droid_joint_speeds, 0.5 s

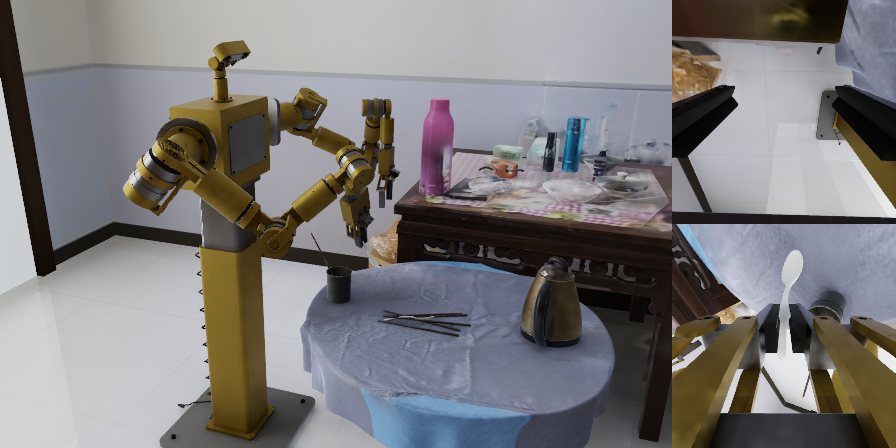R joints -40 90 81 -80 41 113 65, 410 5 223, -6 54 -84, -37 -80 -48, 10. L joints 34 48 -63 -114 -76 135 -69, 350 492 182, 1 0 -100, 1 -100 0, 91. Camera 945 -1673 920, -32 88 -34, 94 35 0

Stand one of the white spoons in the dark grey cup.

[-0.17, 0.22, 0.27, 0.04, 0.03, 0.25, 0.74, 1.00, 0.00, 0.00, 0.00, 0.00, 0.00, 0.00, 0.00, 0.00]
